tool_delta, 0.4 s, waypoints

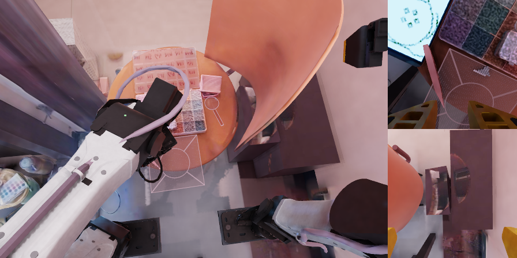R 333 319 253, -6 88 47, 99 1 10, 94. L -75 543 133, -5 98 17, 82 -5 57, 26. Camera 625, 5 95 31, 100 -5 0

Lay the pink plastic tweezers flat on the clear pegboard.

R500500500 L492484515507498479501
